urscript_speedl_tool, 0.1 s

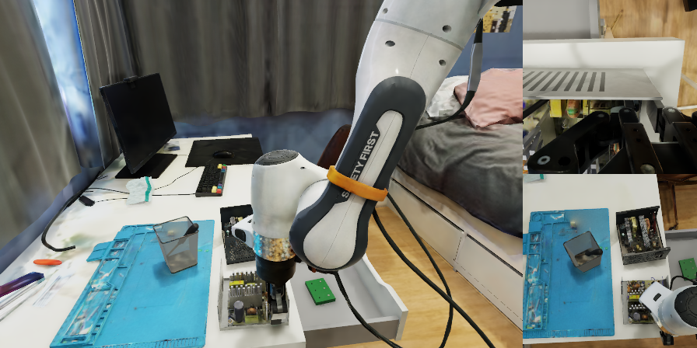R 17 506 440, -1 100 0, 8 0 -100, 15. Camera 535, -1 40 92, 100 2 0

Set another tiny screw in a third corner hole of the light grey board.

speedl(in_tool([0.002, -0.003, -0.065, 0.00, 0.00, 0.00]), a=5)
rq_move(211)
